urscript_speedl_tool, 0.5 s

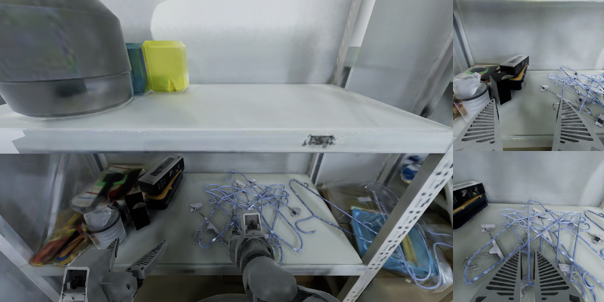R 48 522 396, -6 58 82, 100 0 8, 24. L -229 456 300, 1 37 93, 100 0 -1, 119. Base. Camera 617, 0 50 87, 100 0 0

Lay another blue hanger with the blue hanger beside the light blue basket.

speedl(in_tool([-0.012, 0.004, -0.008, -0.01, -0.02, -0.01]), a=5) # right
rq_move(200) # right
speedl(in_tool([0.000, 0.000, 0.000, 0.00, 0.00, 0.00]), a=5) # left
rq_move(1) # left
set_base([0.000, 0.000, 0.000])
